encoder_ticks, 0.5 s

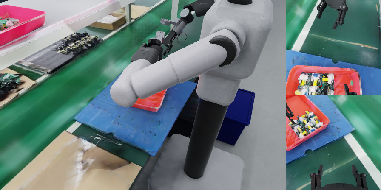R joints 34 87 -63 -96 51 4 42, 393 -309 97, 35 60 -72, 86 -50 1, 69. L joints -59 30 89 -112 -69 51 10, 317 -101 83, 14 -56 -82, -97 -26 1, 41. Camera -49 784 715, 36 -68 -64, -89 -46 0
2436,3039,1334,955,2624,2092,2526,69,1373,2386,3055,777,1259,2623,2158,41

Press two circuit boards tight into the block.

2436,3039,1334,955,2624,2092,2526,70,1264,2518,3114,746,1321,2595,1983,70
